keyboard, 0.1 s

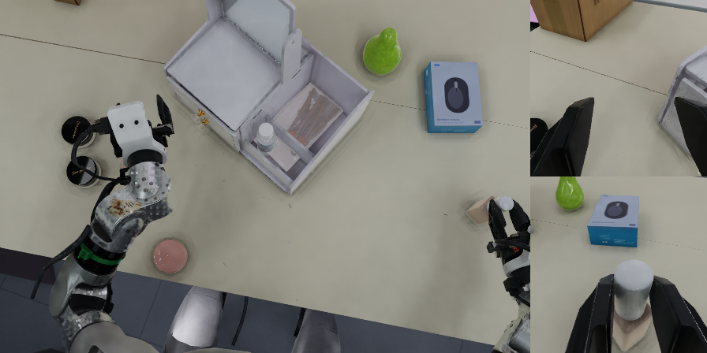R 366 758 128, -10 32 94, 100 2 10, 23. L -195 725 278, -22 35 91, 97 0 23, 58. Camera 853, 0 98 22, 100 0 0

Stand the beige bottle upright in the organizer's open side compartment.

R> a4 r10 i1 q1 x23 L> x1
